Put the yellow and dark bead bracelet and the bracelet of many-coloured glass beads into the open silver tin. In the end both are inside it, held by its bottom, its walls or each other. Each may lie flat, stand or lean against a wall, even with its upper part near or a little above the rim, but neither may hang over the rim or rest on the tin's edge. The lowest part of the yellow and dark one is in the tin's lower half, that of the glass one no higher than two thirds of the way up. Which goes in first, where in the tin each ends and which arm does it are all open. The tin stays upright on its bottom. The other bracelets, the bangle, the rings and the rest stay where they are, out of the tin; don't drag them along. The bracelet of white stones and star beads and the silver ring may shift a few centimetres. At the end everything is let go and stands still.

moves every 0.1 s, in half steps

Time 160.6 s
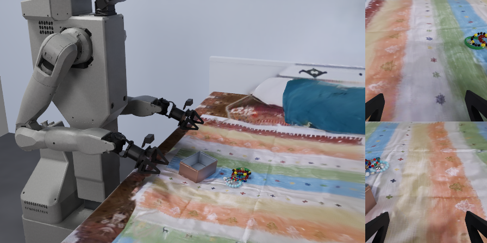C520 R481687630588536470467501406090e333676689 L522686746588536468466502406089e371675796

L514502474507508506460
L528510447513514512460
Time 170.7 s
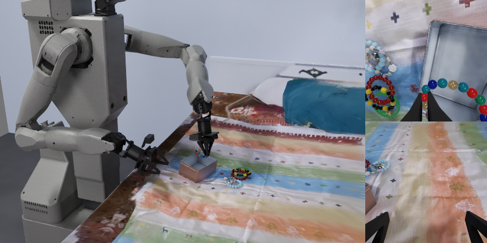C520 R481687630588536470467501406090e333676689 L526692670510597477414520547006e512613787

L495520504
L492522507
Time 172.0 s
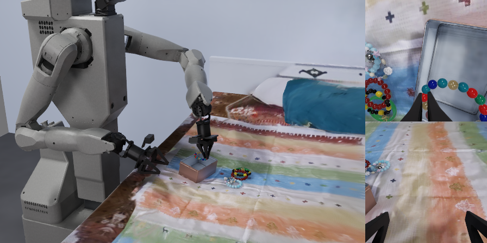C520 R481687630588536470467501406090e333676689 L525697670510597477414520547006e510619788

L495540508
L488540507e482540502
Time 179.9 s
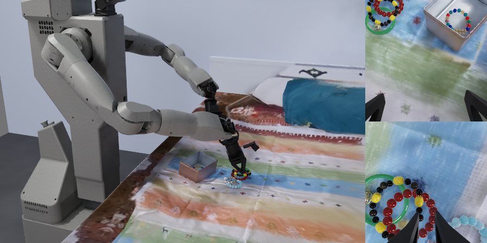C520 R563711665535593501504499400019e447635622 L535686719504581441400499492088e482621845

R500514517e527468503
R510500498
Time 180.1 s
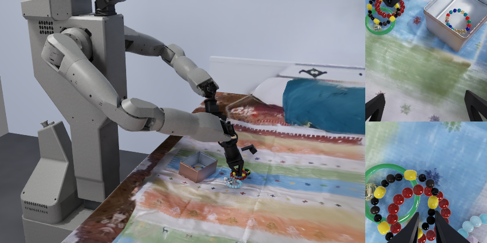C520 R562714668532595502505500400019e450633623 L535686719504581441400499492088e482621845

R518494496
R511508494
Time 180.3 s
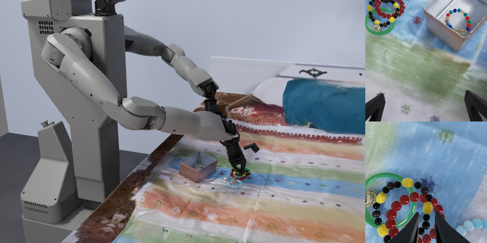C520 R564712666534594501504500400019e451632623 L535686719504581441400499492088e482621845

R504514501e514482503
R503516508e514482503
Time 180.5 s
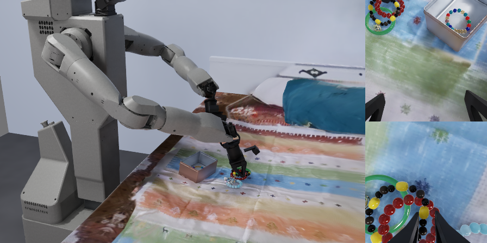C520 R564715666534594500504499400019e451631623 L535686719504581441400499492088e482621845

R505504507
R508496504502500499481
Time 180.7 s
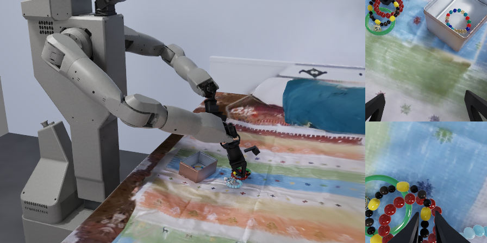C520 R565715666534594500504499400013e452630624 L535686719504581441400499492088e482621845

R501502502500500500481
R498502501500500500493
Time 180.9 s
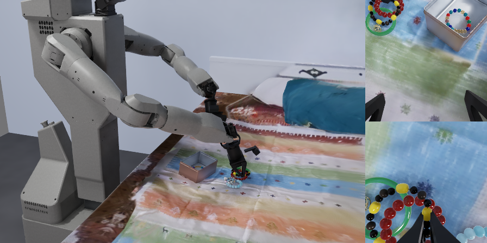C520 R565715666534594501504499400008e452630624 L535686719504581441400499492088e482621845

R499500503500498500493
R498500501500498500493
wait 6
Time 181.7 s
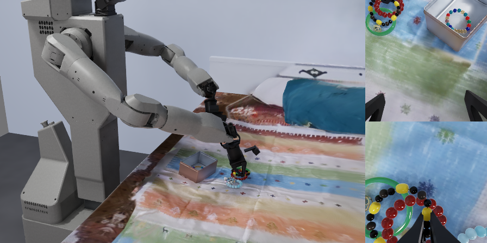C520 R565715667534594501504499400008e452630624 L535686719504581441400499492088e482621845

R498476501
R496450501
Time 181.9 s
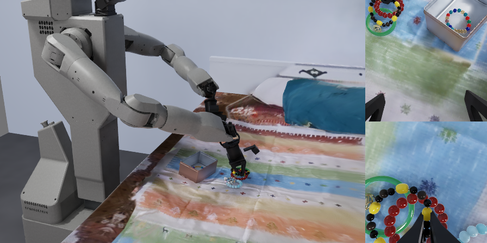C520 R564713668534594501505499400008e452629623 L535686719504581441400499492088e482621845

R485420501500490500493
R483398494498482501493
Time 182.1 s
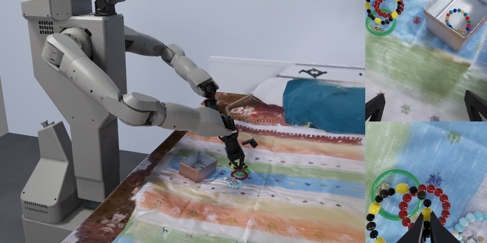C520 R562706670533594503511500401008e451626619 L535686719504581441400499492088e482621845

R458402490498480501493e483436430
R440416494498480501493e472436425
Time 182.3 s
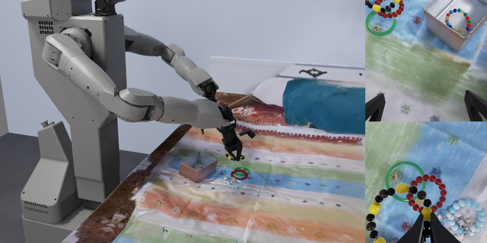C520 R558695670533594506518500402008e449620612 L535686719504581441400499492088e482621845

R430446496498482501493
R428474496498486501493
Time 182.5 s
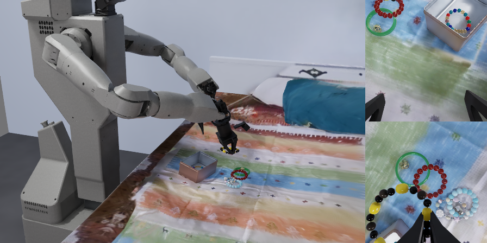C520 R552689670533594507524499403008e446616606 L535686719504581441400499492088e482621845

R427494499497486503493
R426496502497486503493e468478459
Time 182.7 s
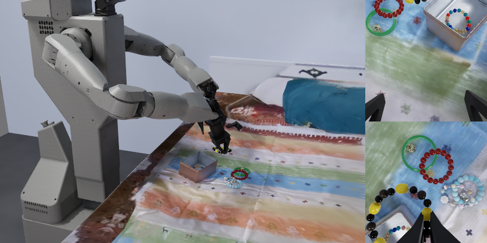C520 R543690671531595508529499404008e442615602 L535686719504581441400499492088e482621845

R431492504499488503493e469476462
R441486502500488500493
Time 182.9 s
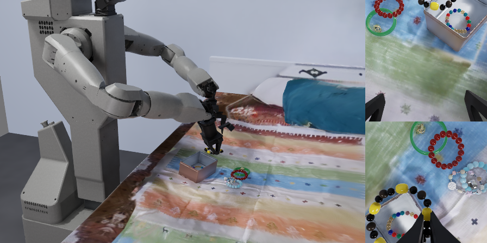C520 R535690672529595509534499406008e440613599 L535686719504581441400499492088e482621845

R465488498500492500493
R471500496
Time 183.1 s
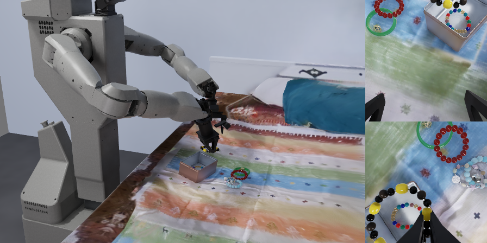C520 R532689672529595510535500406008e437612597 L535686719504581441400499492088e482621845

R473510497500496500493
R472512504
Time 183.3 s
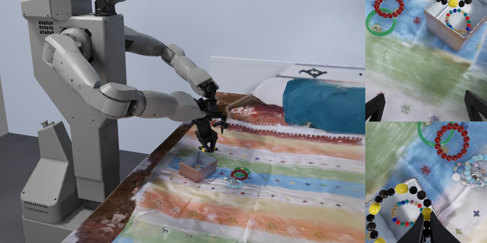C520 R530689673529595511537499407008e436612596 L535686719504581441400499492088e482621845

R474514503498498501493
R478512497
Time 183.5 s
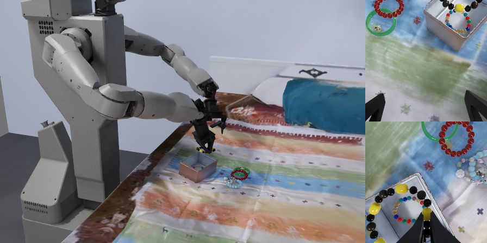C520 R528690673529595511538499408008e435613595 L535686719504581441400499492088e482621845

R487506500
R495510498
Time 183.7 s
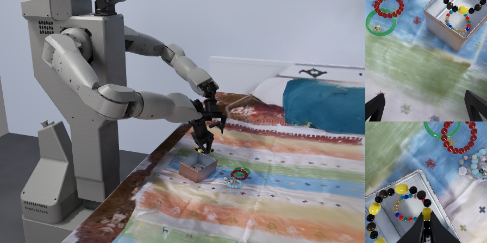C520 R527691673529595511538499408008e435613595 L535686719504581441400499492088e482621845

R499514498
R496518499
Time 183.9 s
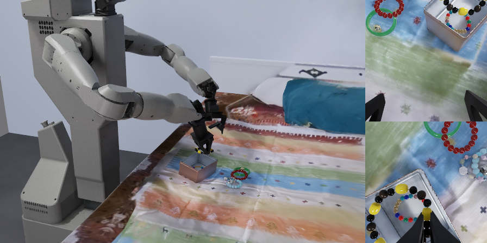C520 R526692673529595510538499408008e435613595 L535686719504581441400499492088e482621845

R496520499
R497516499
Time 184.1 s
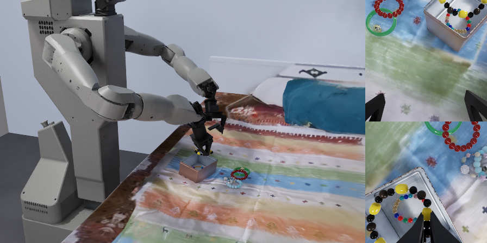C520 R526693673529595510538499408008e434614595 L535686719504581441400499492088e482621845

R499508498
hold
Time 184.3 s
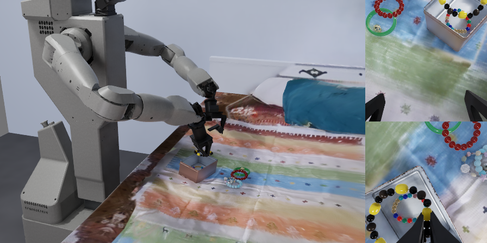C520 R526694673529595510538499407008e434614595 L535686719504581441400499492088e482621845

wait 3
R495524498504504501494
R490544497508508499494
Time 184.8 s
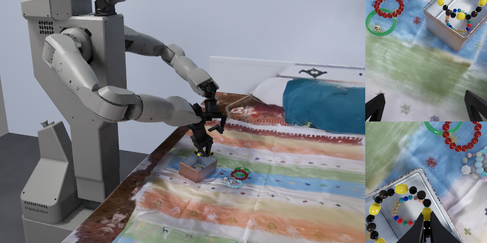C520 R526696673530595512536500407008e434615595 L535686719504581441400499492088e482621845

R489540498505508502494
R487536498
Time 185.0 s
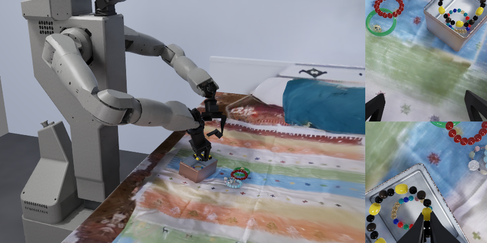C520 R524701673529595513535502406008e433618596 L535686719504581441400499492088e482621845

R494532500
R496528501e489528506
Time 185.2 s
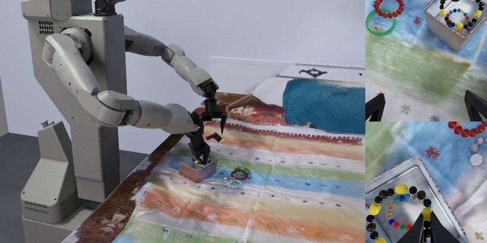C520 R524703672529595512534502406008e432619596 L535686719504581441400499492088e482621845

R496524501e488528507
R489524506
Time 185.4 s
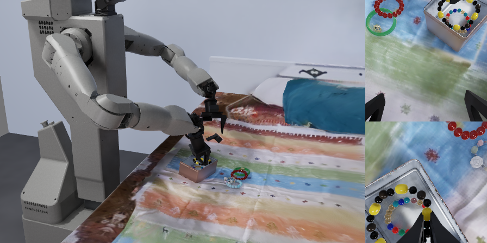C520 R524705673529595512533502406008e431622596 L535686719504581441400499492088e482621845

R492520503
R497514503
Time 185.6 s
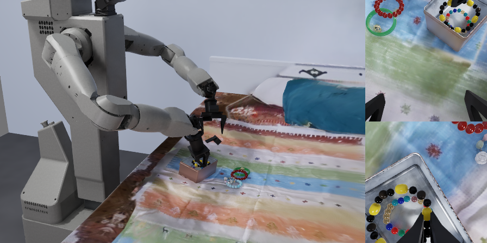C520 R523707673529595512533502406008e431623597 L535686719504581441400499492088e482621845

R497514503
R497514503
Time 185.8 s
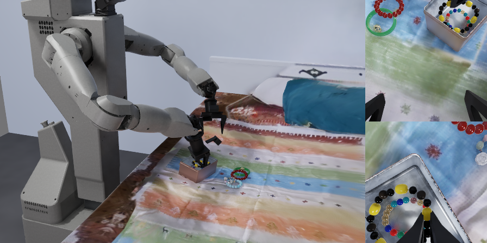C520 R523708673529595512534502406008e431623597 L535686719504581441400499492088e482621845

R495516504
R497510503500498500514
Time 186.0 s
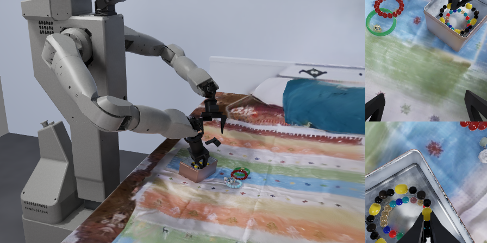C520 R523709673529595512534502406008e431624597 L535686719504581441400499492088e482621845

R499504503500498500514e494510502
R501500502500500500511e494510502
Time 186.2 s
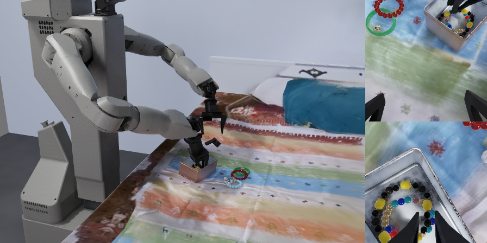C520 R522710673529595513534502406019e430624597 L535686719504581441400499492088e482621845

R498504501
hold
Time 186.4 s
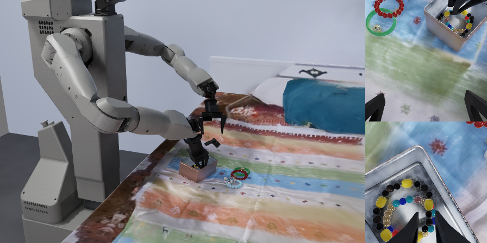C520 R522710674529595513534502406020e430625598 L535686719504581441400499492088e482621845

hold
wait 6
R504478499499500498500
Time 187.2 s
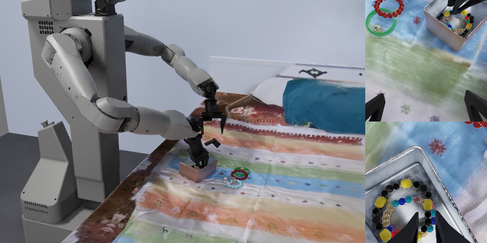C520 R522710673528595512534502406020e430625598 L535686719504581441400499492088e482621845

R508456497501498496500
R510430492500496494500
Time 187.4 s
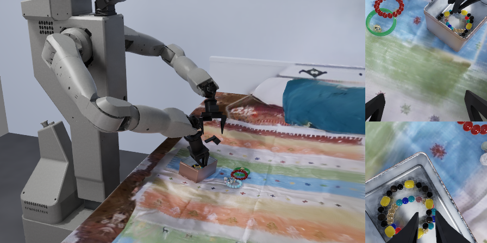C520 R523706674530595513536501407020e430623597 L535686719504581441400499492088e482621845

R515412482500496494500
R505416462500498494540
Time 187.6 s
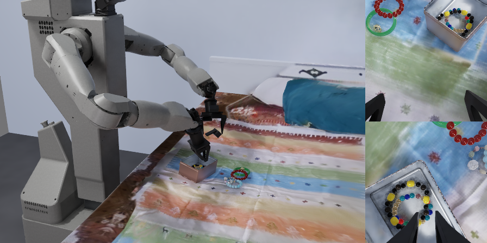C520 R524697672532594513537500407027e429620594 L535686719504581441400499492088e482621845

R490426450499498492540
R479452448499498496540
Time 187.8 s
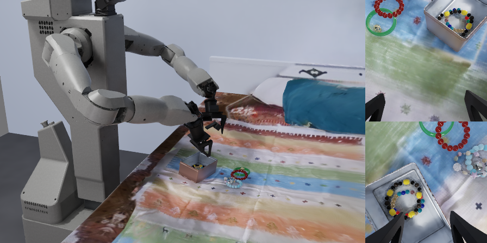C520 R524689668534593514538500407060e426616590 L535686719504581441400499492088e482621845

R478466453499498498536
R487486471499500498524
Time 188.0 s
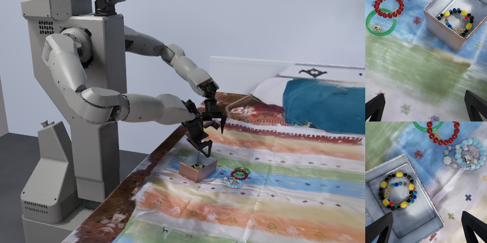C520 R522687663535593513538499407085e423613587 L535686719504581441400499492088e482621845

R493494492499500498509e495484491
R497500503e506488498
